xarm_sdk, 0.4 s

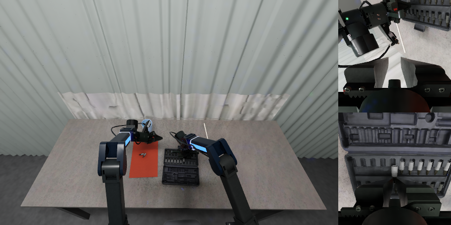R 412 -46 52, 11 1 -99, 7 100 2, 6. L 457 103 210, 18 -87 -46, 30 50 -81, 22. Camera -56 67 1016, 67 -2 -74, -3 -100 0
right.set_servo_cartesian([412.2, -46.5, 51.8, 178.7, 6.0, 175.9])
right.set_gripper_position(65)
left.set_servo_cartesian([456.8, 103.1, 209.7, -119.8, 20.6, -179.6])
left.set_gripper_position(223)

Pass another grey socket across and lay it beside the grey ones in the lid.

right.set_servo_cartesian([413.6, -51.2, 33.8, 179.7, 6.6, 175.0])
right.set_gripper_position(0)
left.set_servo_cartesian([455.9, 102.1, 207.7, -119.9, 20.0, -180.0])
left.set_gripper_position(222)
